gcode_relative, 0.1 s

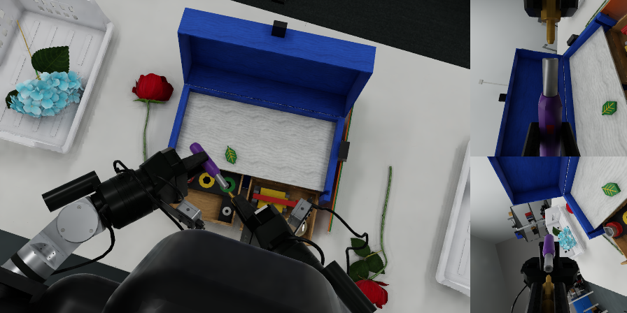R 238 7 261, 56 79 -26, -37 -4 -93, 13. L 297 103 233, 71 -65 -25, -37 -5 -93, 21. Camera 168 -9 1071, 19 6 -98, 30 -95 0

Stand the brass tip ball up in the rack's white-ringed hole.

T1 G91 G1 X0.2 Y-0.5 Z0.4 A0.0 B0.0 C0.0 S0.0
T2 G91 G1 X0.0 Y0.0 Z0.0 A0.0 B0.0 C0.0 S0.0
